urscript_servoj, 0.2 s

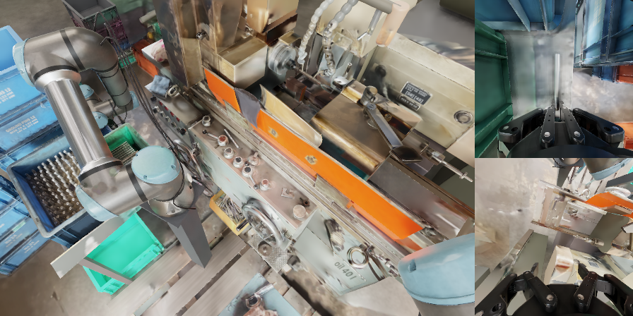R joints 44 -126 110 -95 -71 -42, 375 -505 723, 47 -1 -88, 1 100 0, 88. L joints 149 -25 95 -162 -98 77, 236 1020 17, 13 -4 -99, 30 95 0, 11. Camera -227 57 1160, 46 26 -85, 49 -87 0
servoj([0.7715, -2.1928, 1.9175, -1.6581, -1.2357, -0.7263]) # right
rq_move(0) # right
servoj([2.6022, -0.4324, 1.6640, -2.8290, -1.7060, 1.3376]) # left
rq_move(222) # left

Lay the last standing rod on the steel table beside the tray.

servoj([2.6001, -0.4261, 1.6620, -2.8333, -1.7063, 1.3355]) # left
rq_move(167) # left
